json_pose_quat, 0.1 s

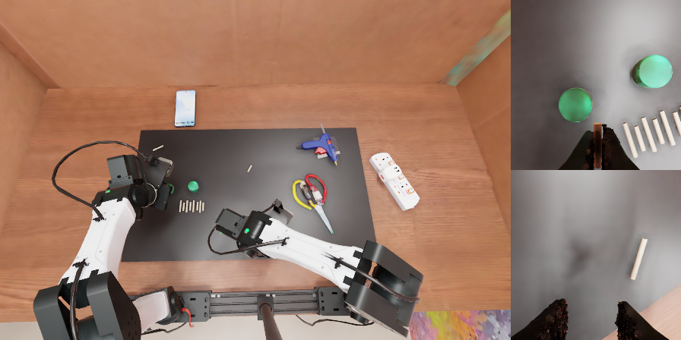R 177 -10 66, 12 -15 -98, -63 -78 4, 30. L 320 282 89, 40 -14 -91, -34 -94 0, 4. Camera 80 33 853, 36 -2 -93, -3 -100 1
{"right": {"position": [0.177, -0.010, 0.066], "rotation": [0.052, 0.939, -0.330, 0.084], "gripper": 0.030}, "left": {"position": [0.320, 0.282, 0.089], "rotation": [0.035, 0.962, -0.170, 0.212], "gripper": 0.004}}

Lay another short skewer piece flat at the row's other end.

{"right": {"position": [0.163, -0.049, 0.054], "rotation": [0.054, 0.896, -0.433, 0.088]}, "left": {"position": [0.293, 0.280, 0.063], "rotation": [0.003, 0.979, -0.015, 0.205], "gripper": 0.000}}
